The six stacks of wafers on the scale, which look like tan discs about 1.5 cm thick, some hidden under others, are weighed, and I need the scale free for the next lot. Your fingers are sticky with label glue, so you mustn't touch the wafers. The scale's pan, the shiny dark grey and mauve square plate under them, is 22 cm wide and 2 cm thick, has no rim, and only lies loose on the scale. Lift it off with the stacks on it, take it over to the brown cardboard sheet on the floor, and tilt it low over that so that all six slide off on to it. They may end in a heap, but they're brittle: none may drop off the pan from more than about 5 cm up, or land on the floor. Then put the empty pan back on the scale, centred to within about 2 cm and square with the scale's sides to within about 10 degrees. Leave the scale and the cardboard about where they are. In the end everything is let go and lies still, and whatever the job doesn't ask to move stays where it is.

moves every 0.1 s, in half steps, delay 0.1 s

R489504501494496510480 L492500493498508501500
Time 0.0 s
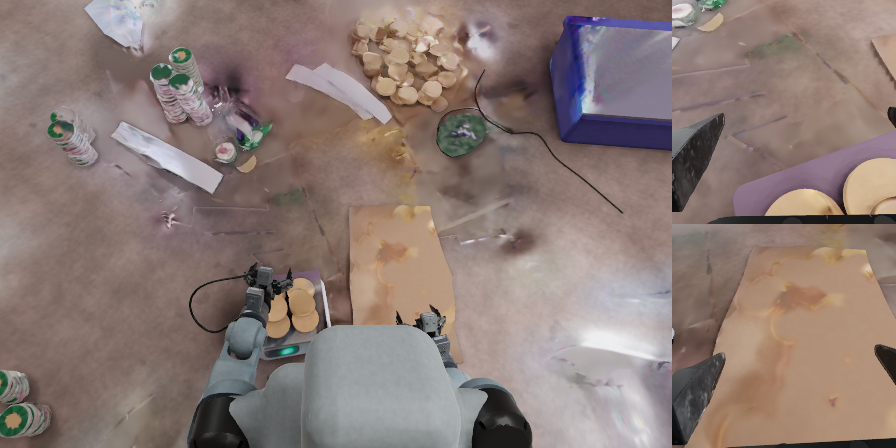C567 R563816318487559579599500516102e594738178 L458812350510557581599503485101e427756201

R477510504490494519480 L482502485496516505500
R463518512485490534465 L460504470492530509500
R445528513477484550476 L455508457488542511500
R444534518473482554465 L440512451487548517500
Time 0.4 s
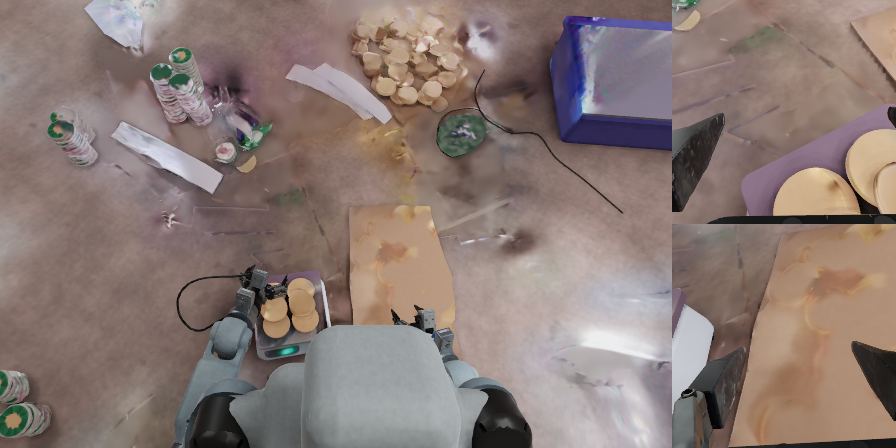C567 R552820318463562569593530522064e597742184 L453812344525562574593506464101e413747204

R439542518471482558476 L442522443484552516500e371396541
R435546519472482560475e550554605 L441528444485554518500e387396552
R433552515471482558486e551552618 L444536442483554519500
R430560510470480556492 L449542442482554517500
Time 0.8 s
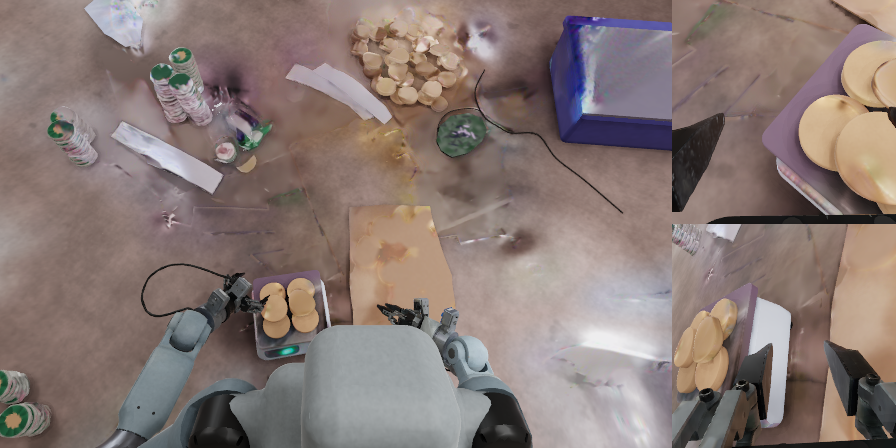C567 R539825321432552552570568523035e604752200 L445816334542572555573509433101e392730211

R426558512469480559500 L454546443484554516500
R424558515468482557500e493554651 L460554449484552516500
R422558516468482557500e473550667 L468560451484552516500
R429556508474482547500 L480560465486544512500
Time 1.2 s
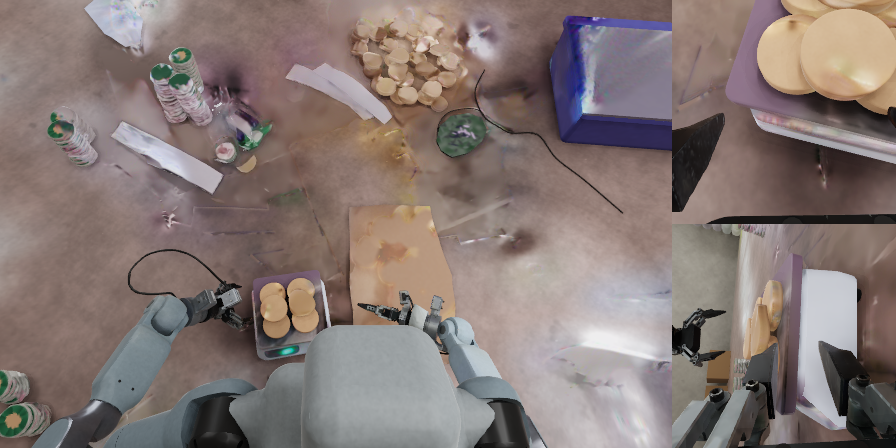C567 R522833323408524532529595513030e604763227 L438826321551582527539506408101e382721225

R438550512477486536500 L490560478489534509500
R458536510483492523500 L500546491494522506500
R472526511488496516500 L503534498498512504500
R490516503492498507500e484498553 L502518499498506501500
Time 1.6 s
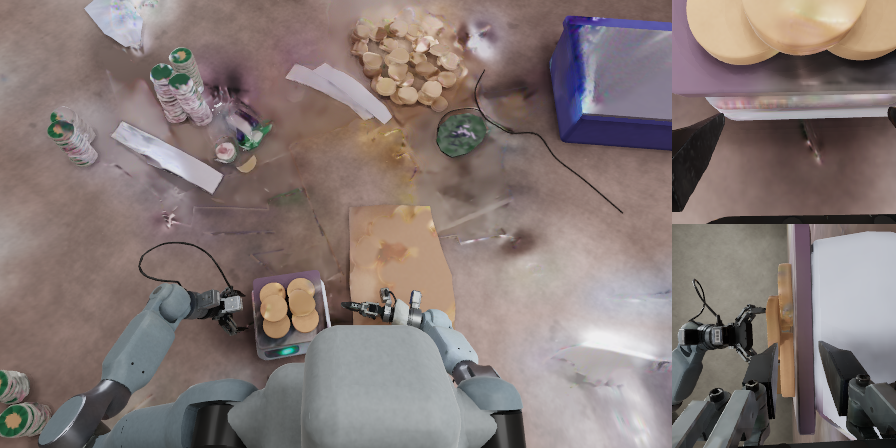C567 R510840325402502521503600501030e592769252 L436836317550586510517501401101e383726233

R497510502e504496523 L500506500
R502508492
hold
hold
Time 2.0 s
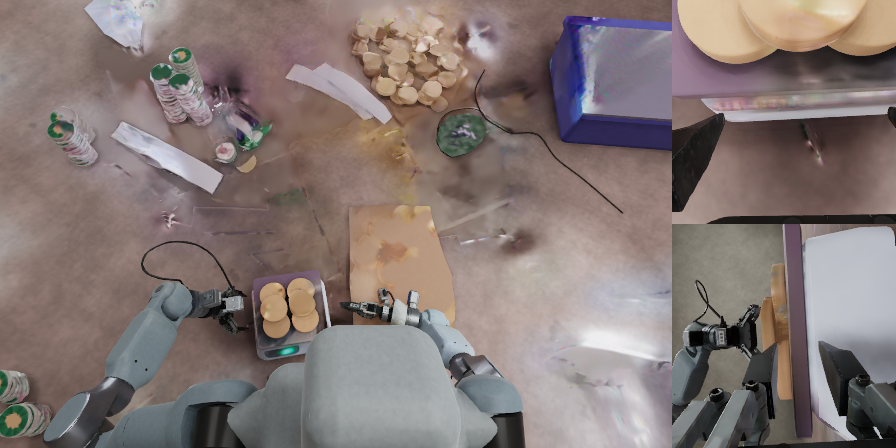C567 R509842325402501521501600498030e591769258 L437837317550586508515501401101e384728235

hold
L502510499
L503518498
R498502501 L506528499
R497502502e506496515 L505536502
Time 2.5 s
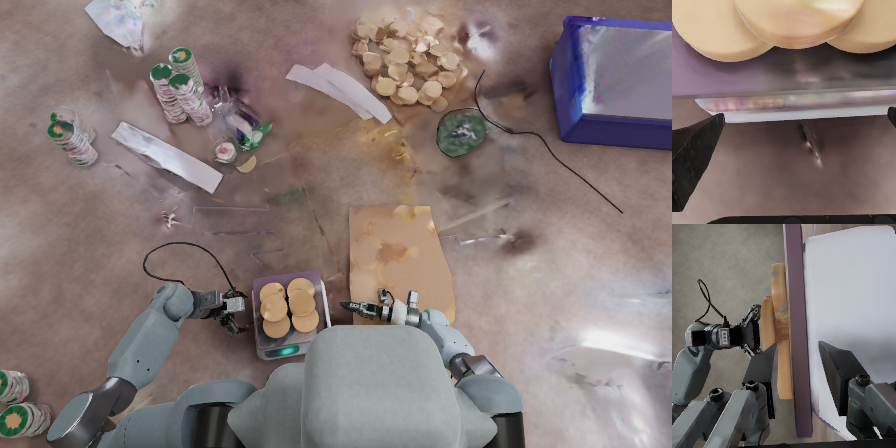C567 R509841325402501521501600499030e591769258 L437840317550586508515501401101e385730235

R494502501e507494517 L511530503
R494506494 L514520504
R495506496 L515508506
R496504500 L515502506
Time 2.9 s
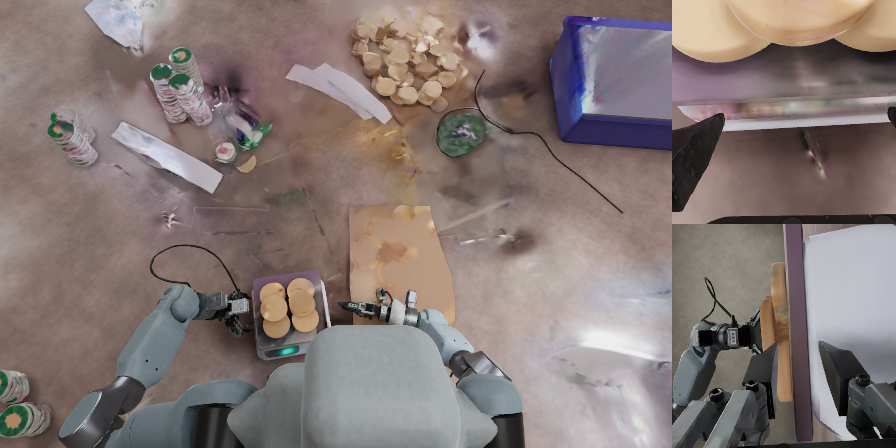C567 R508842325402501521501600499030e592769259 L439845317550586508515501401101e387734236

R494502501 L522498506
R491500500 L531498506
R491500500e503496514 L538498506
R489498501e505494518 L552496507
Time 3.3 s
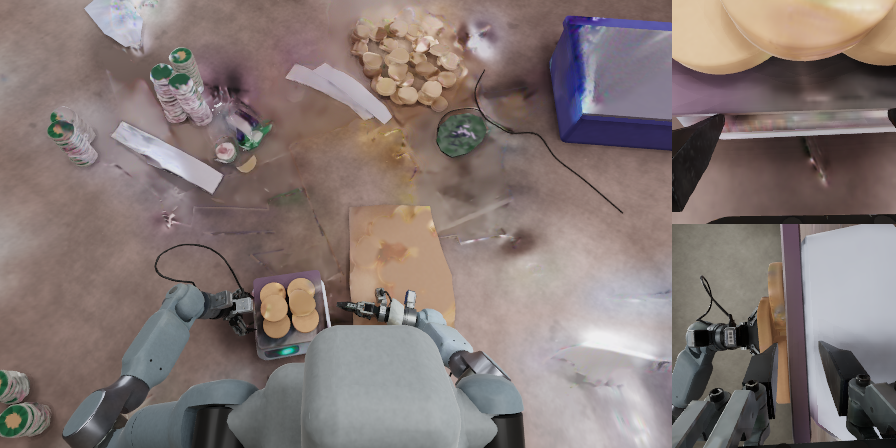C567 R507842326402501521501600499030e592769260 L442846318548587508516500401102e388736236

R492504493 L557494507
R494502497 L555494508
R496500500 L545494507
R494500501 L540494505
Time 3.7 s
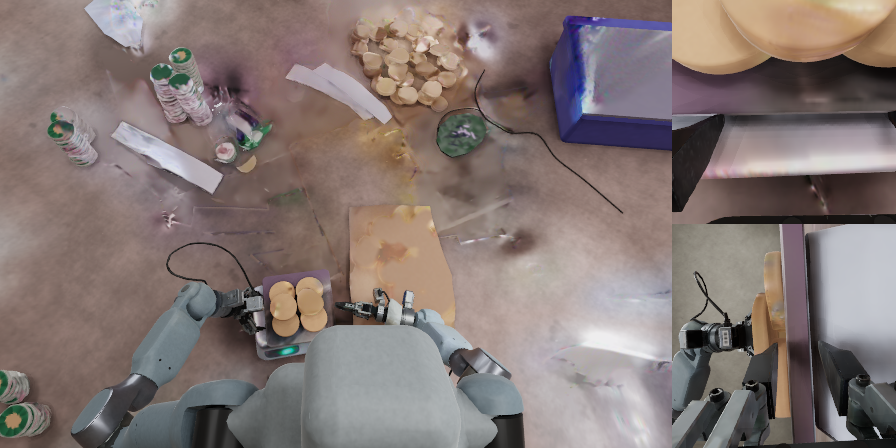C567 R505842325402502521501600499030e592768261 L451846319548587508516500401102e390739237

R496498500 L528494505
R497500502e503496514 L521494504
Re503496514 L515494503
R502506495 L513496502
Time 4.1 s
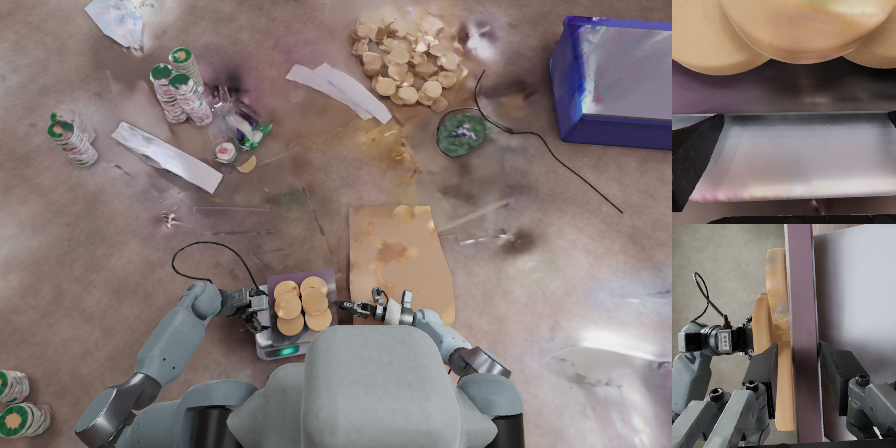C567 R504841326402501521500600499030e593768262 L453846319548587508516500401102e391740237

R503504498 L512496500
R503502498 L512496500
L510496501
L507498501
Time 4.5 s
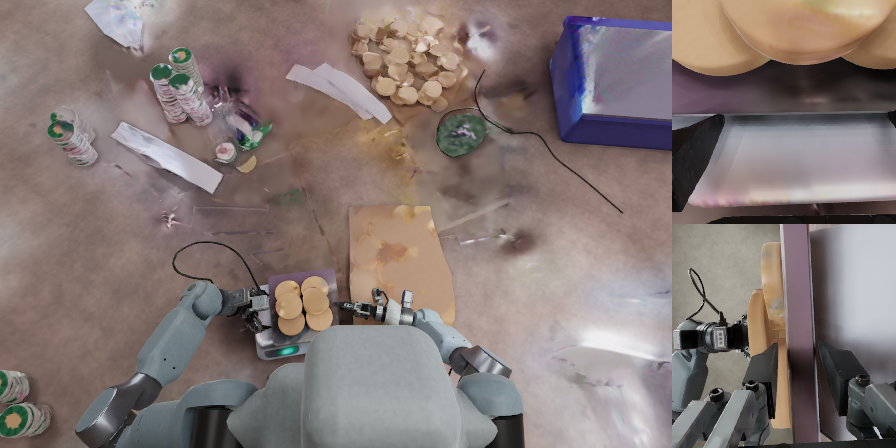C567 R505842325402502521501600499030e593767262 L454846319549587508515501401102e391740237

L504498500
L504498500
hold
hold
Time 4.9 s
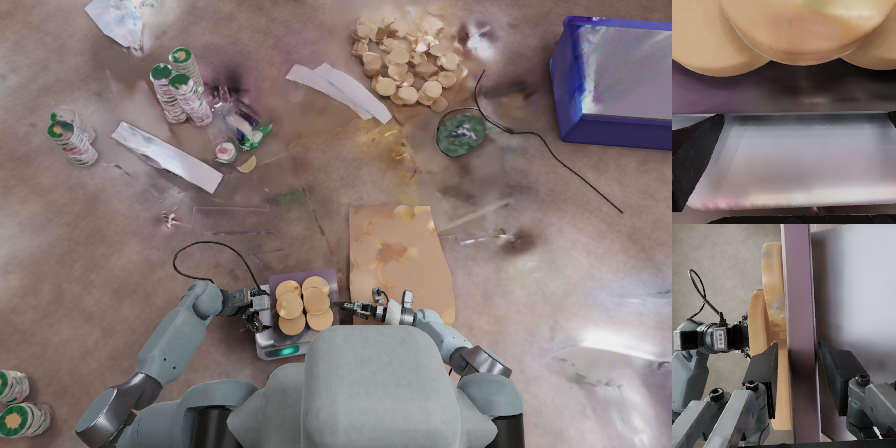C567 R505842325402501521501600499030e593767262 L454845319549587508515501401102e391740237

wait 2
R492502502 L495496498
R486502503 L489492497
R478500506 L477480497
R473500506 L469470497
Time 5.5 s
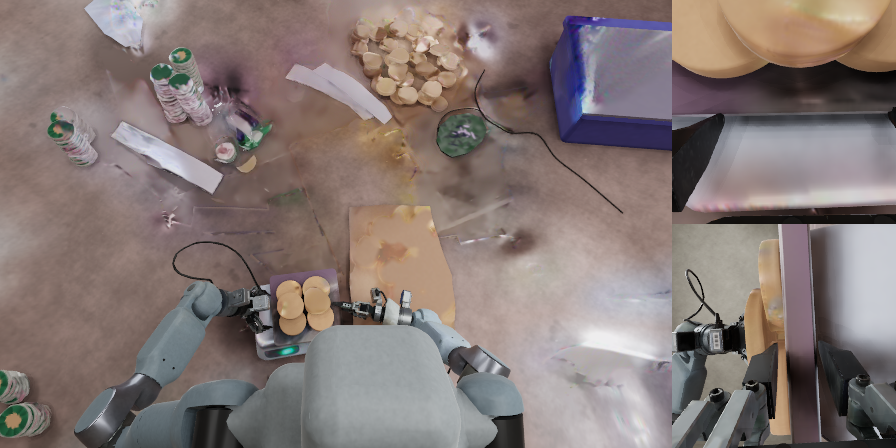C567 R503842325402502521501600499030e592768263 L455844319551586508515500401102e391739237

R480500505 L458458499
R487498505e495498516 L457450497
R496500505e501496518 L457446497
R498504497 L459446496
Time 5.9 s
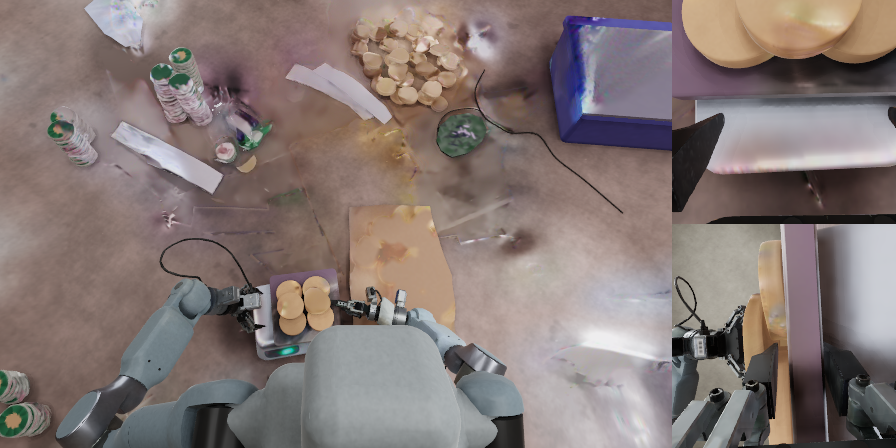C567 R499842327402501522501600499030e591768264 L449834318551586508515501401102e386731235

R499502498502498499470 L459446496
R501500502502500499470 L459446496
R499494503501500502482 L461446497
R499486503501500502483 L461446497
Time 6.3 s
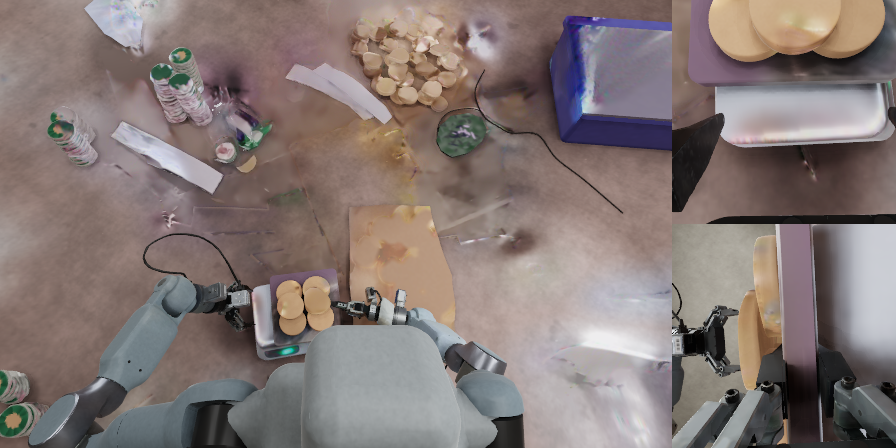C567 R499842326402502521502600499019e592767264 L443821317551586508515500401102e380719234

R499474503501500502483 L466452496
R499460503 L469460497
R496452505e543486492 L476474498
R492446507501500506490e539484496 L479484500
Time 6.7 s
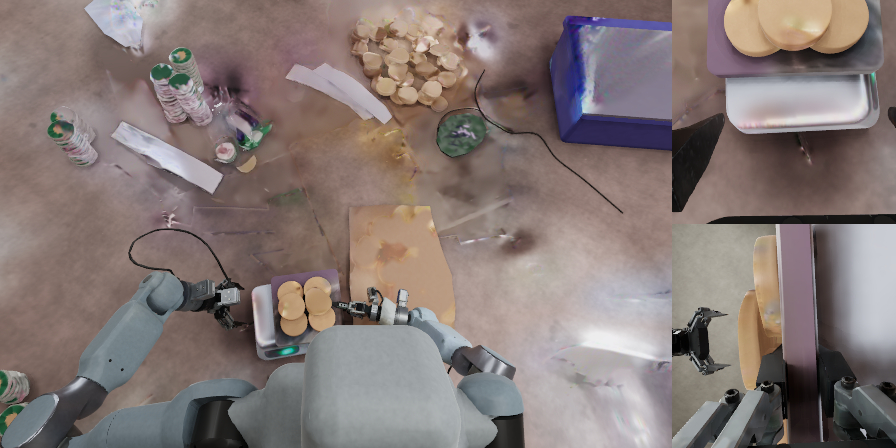C567 R501841325402505521504600498019e596766262 L439813317551586508515500401102e377710233

R486456503504498507490 L485492502
R484466504502500508490 L488498502
R488476507501500506490 L489502501
R491476508501500506490 L490502503
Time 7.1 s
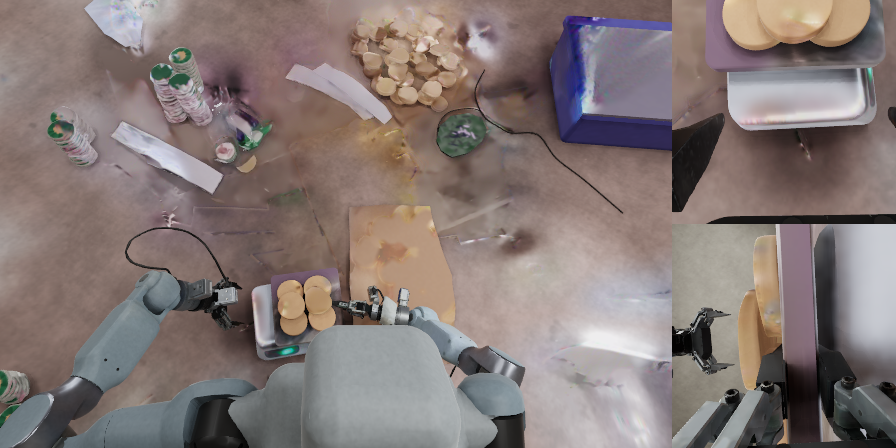C567 R500837325402505520504600498019e601765262 L438811316551586508515500401102e376707234

R492476509503500505490 L489500504
R492476509504500507490 L489500504
R493480508501502506490 L490502503
R494490506 L494502501
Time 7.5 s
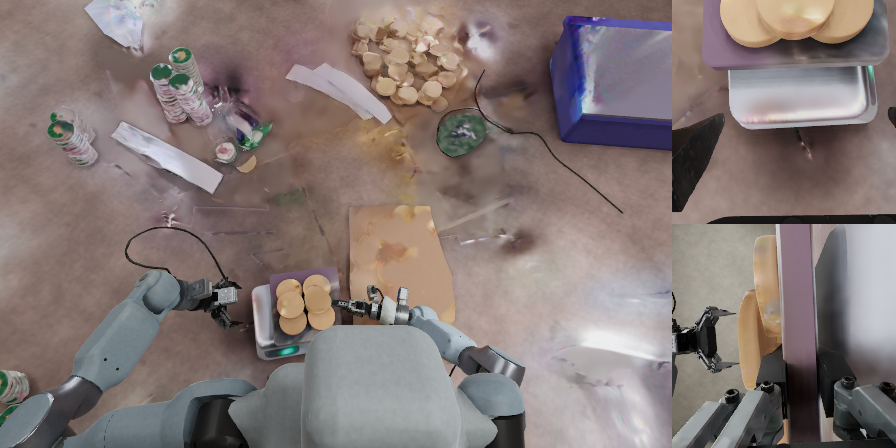C567 R500835326402502520502600499019e601765262 L438811317550586508515501401102e376707234

R498496501
hold
hold
R512498500500502500490
R522498499500506500490
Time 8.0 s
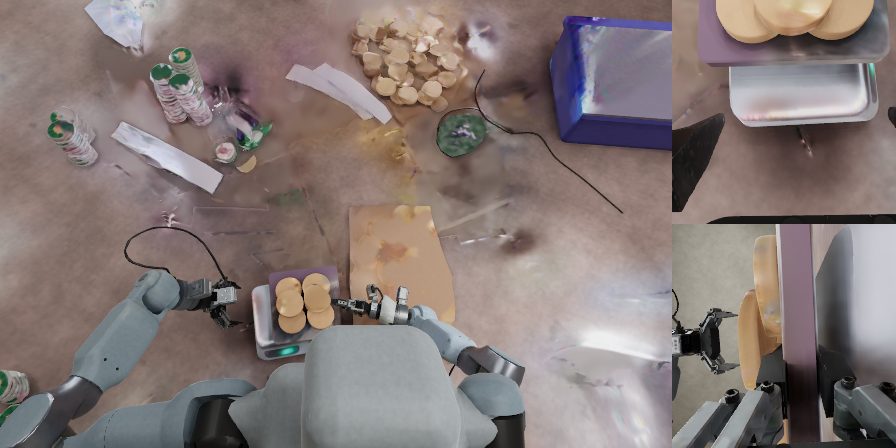C567 R500834326402502521502600499019e602764261 L437811317550586508515501401102e376707234

R543500499500512500490
R556502498500516500490
R577504493500520500490
R587502492500524500490
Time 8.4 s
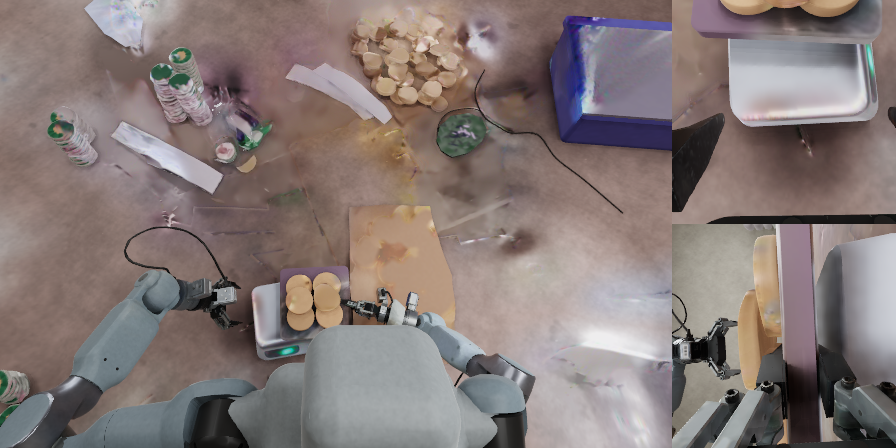C567 R509834326405501530501600499019e606763255 L437811317550586508515501401102e376707234

R605500491500530500490
R614500491500534500490
R620500489500534500490
R619502490499534498490
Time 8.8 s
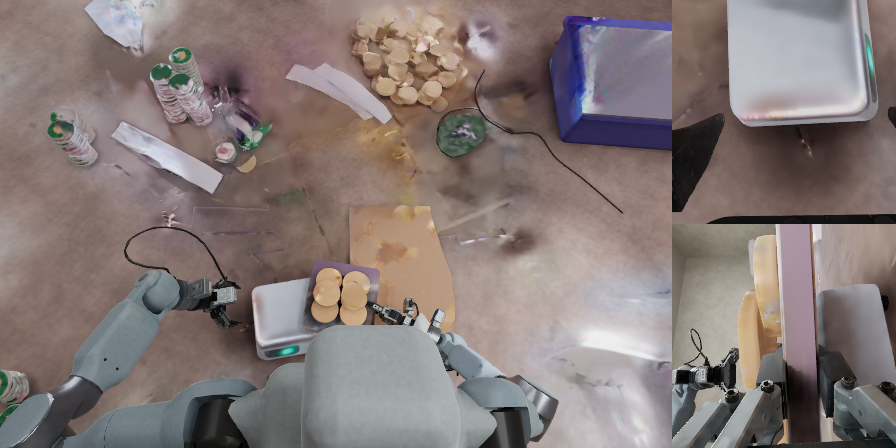C567 R531834325414501551501600499019e614759243 L437811317550586508515501401102e376707234

R618500493499536498490
R613498493499536498490
R607500495498534497490
R605502496498534492490
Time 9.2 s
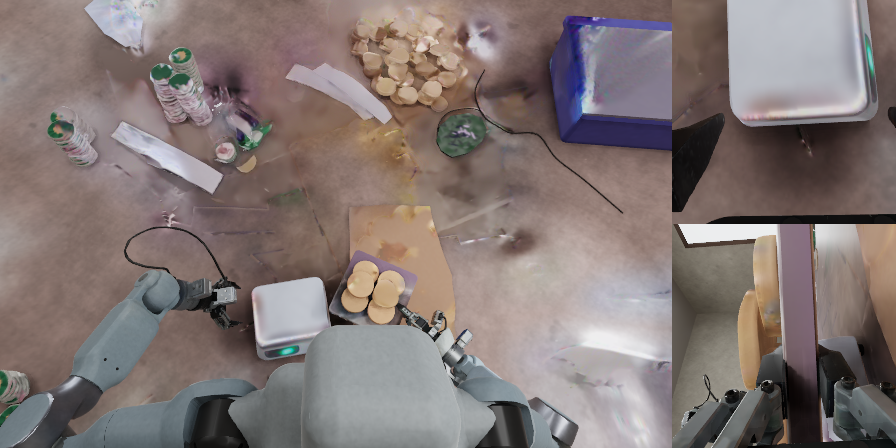C567 R558834325433502574501600498019e620754230 L437811317550586508515501401102e376707234

R599512501494532490490e508480445
R594520504490530487490e504482450
R582526511489526485490
R570530513489522485490
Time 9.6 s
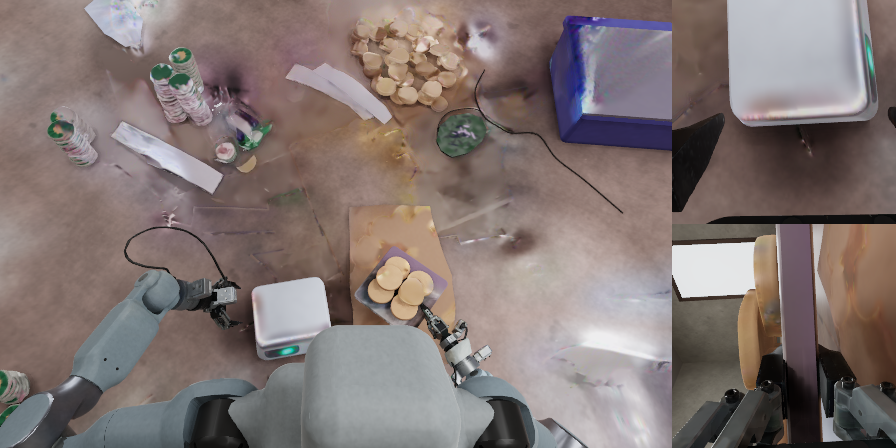C567 R575838326449511586507599492019e621751222 L437811317550586508515501401102e376707234

R555532515489516485490
R546534516487512485490
R531532515488506486490
R526526513491502489490
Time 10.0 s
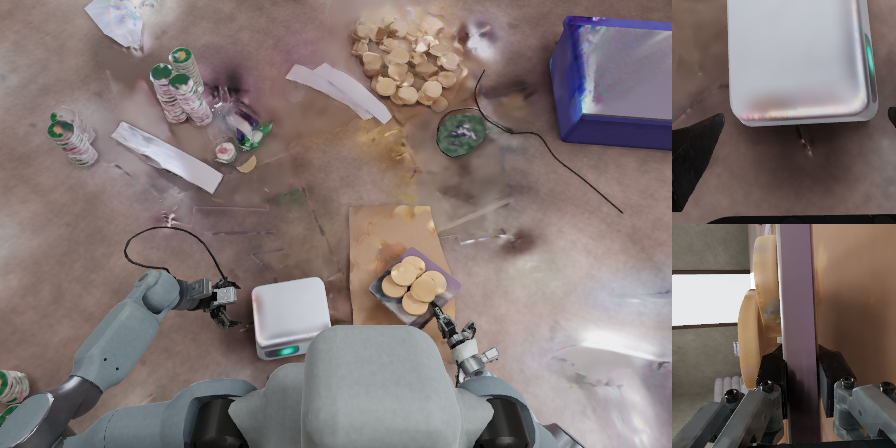C567 R586846329462525589516597480019e622750220 L437811317550586508515501401102e376707234

R513518511495500491490
R509514508496500493490
R506510503
R505504502
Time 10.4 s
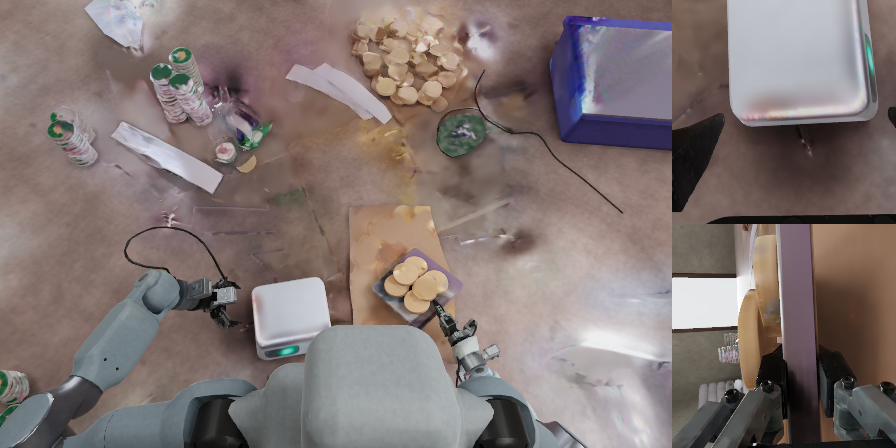C567 R587848330463528589519595477019e622750220 L437811317550586508515501401102e376707234

R503502501
R504502500
R504502500
R504502500
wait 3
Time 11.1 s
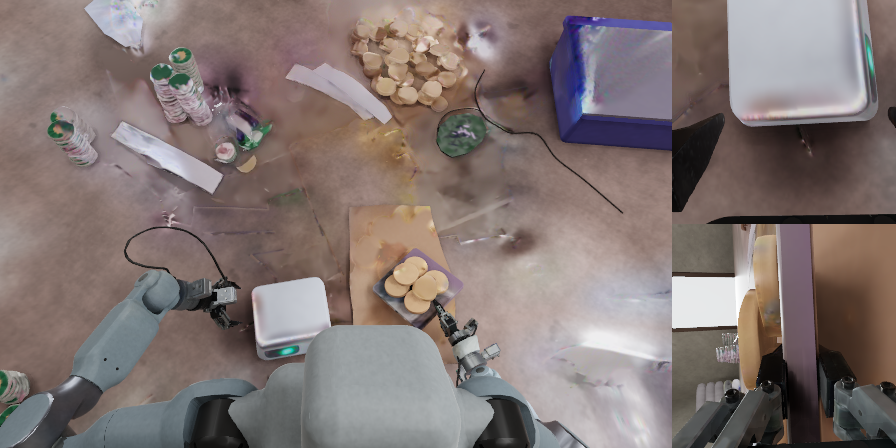C567 R588849330463529588520595477019e623749220 L437811317550586508515501401102e376707234

hold
R498492504495500496490
R494482506491500492490
R487464510490500490490
R481454515487500489490
R479454516487498489490
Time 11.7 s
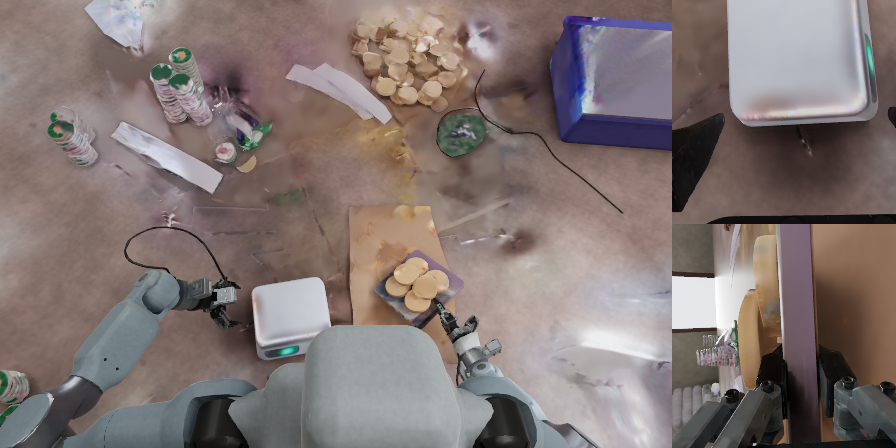C567 R588847331467540585528591469019e628743219 L437811317550586508515501401102e376707234

R477454516490498490490
R478464515492500491490
R481470511493498492490
R485476511493498495490
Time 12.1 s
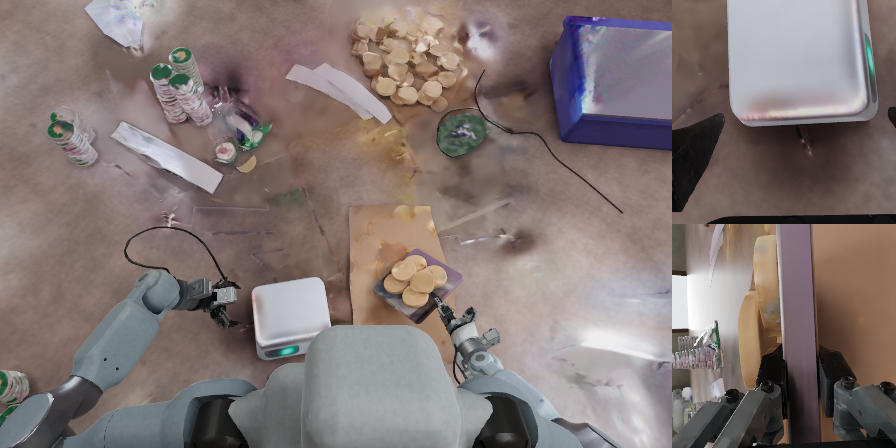C567 R585841334470550581535585461019e634736219 L437811317550586508515501401102e376707234

R488476511494500494490
R491478512497500495490
R488478511495500496490
R490482510495500496490
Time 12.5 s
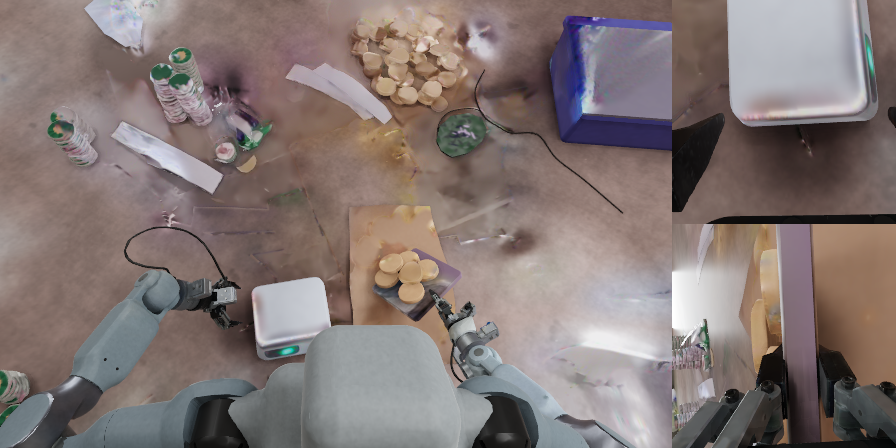C567 R583838335473556578540580456019e637733221 L437811317550586508515501401102e376707234

R490480510498500497490
R493484508498500497490
R497486506498500497490
R507486496498500497490
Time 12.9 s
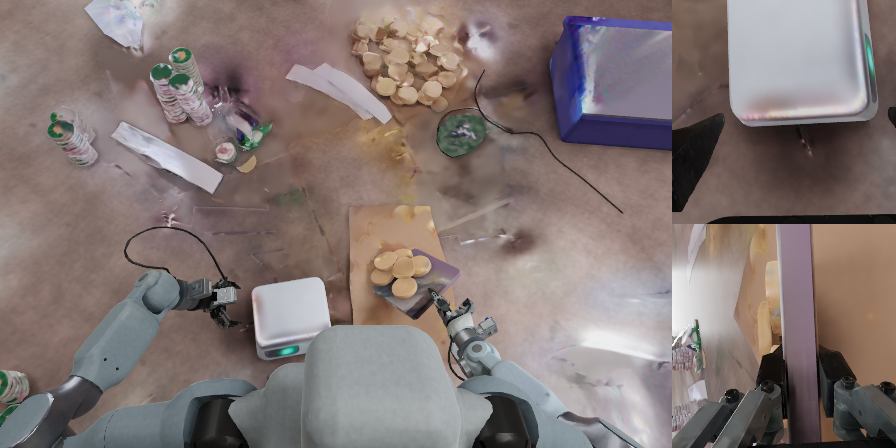C567 R582835336474559576542578453019e639730221 L437811317550586508515501401102e376707234

R515488487
R527492471498500497490e512470484
R536494459496500498490
R547496448496500498490
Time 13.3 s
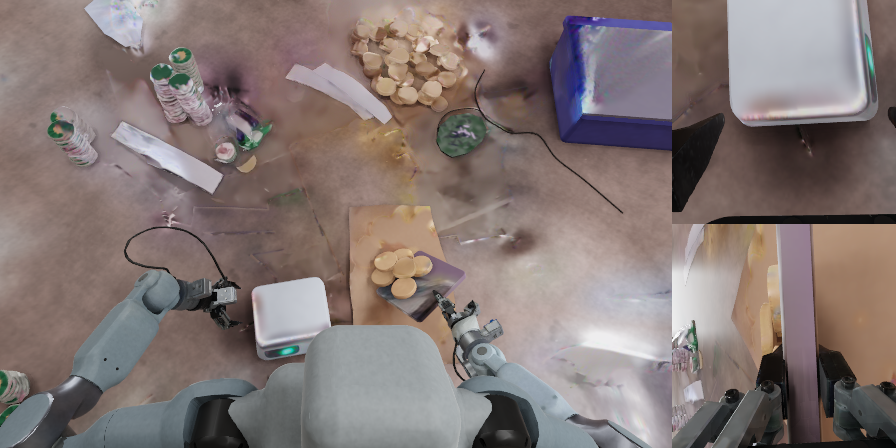C567 R587833331475561576543577452019e641724220 L437811317550586508515501401102e376707234

R553498443
R556500436496500498490
R558504433495500496490
R563506432495500496490
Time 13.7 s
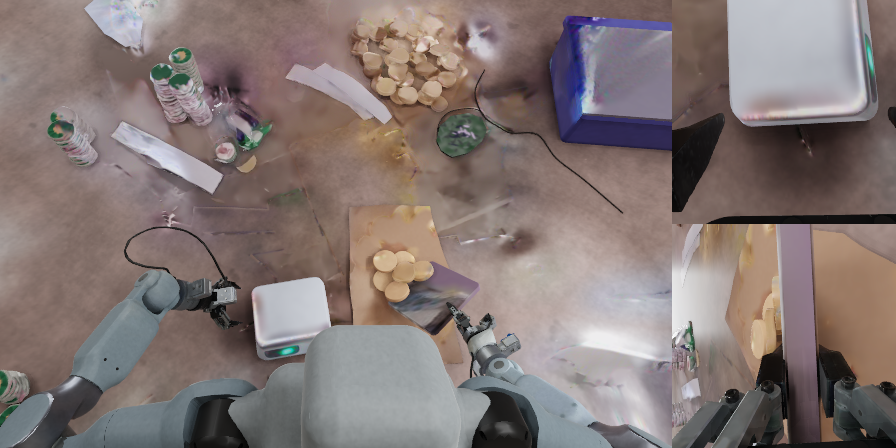C567 R596832322476561575544576452019e645715219 L437811317550586508515501401102e376707234

R564508430
R565510431e507462487
R561512433e503468485
R553512443
